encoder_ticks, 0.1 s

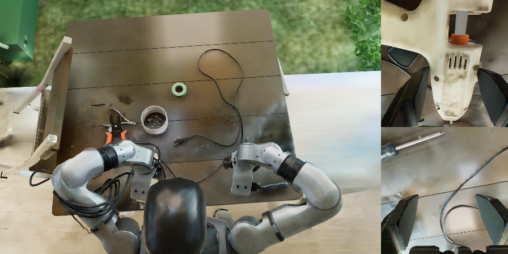R joints -120 -88 105 -29 1 -32 69, 197 -156 97, 1 -1 -100, 18 98 0, 65. L joints -133 61 -131 -23 2 -35 -51, 184 116 50, -10 5 -99, 18 98 3, 52. Camera 33 -22 976, 31 1 -95, -2 -100 -1
686,1041,3242,1718,2056,1687,2836,65,531,2737,559,1782,2073,1648,1470,52

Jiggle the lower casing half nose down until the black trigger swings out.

686,1041,3242,1718,2056,1687,2836,66,570,2748,591,1772,2093,1668,1456,11
